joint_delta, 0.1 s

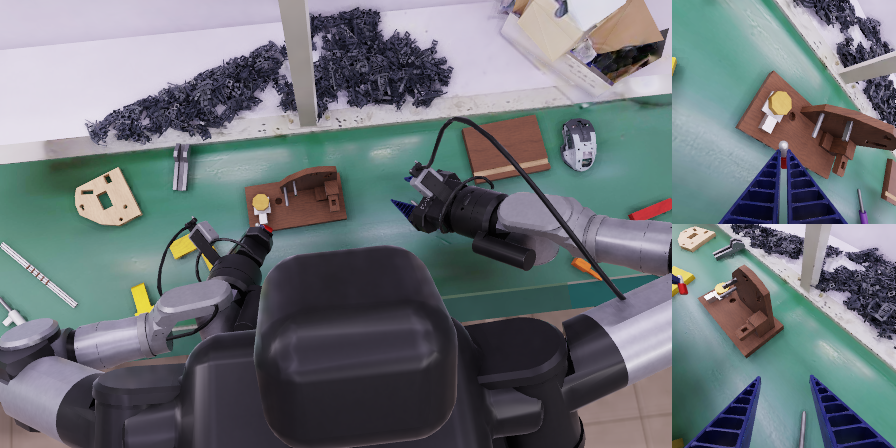R joints -48 -86 85 -122 21 8 -5, 338 -171 136, 48 61 -63, 78 -62 0, 51. L joints -23 55 -70 -136 -12 72 -45, 300 119 96, 67 -15 -73, 47 -67 57, 8. Camera 82 -11 1159, 20 -2 -98, -11 -99 0

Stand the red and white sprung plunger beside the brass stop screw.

R500500500500500500500499 L511533456543360403550492
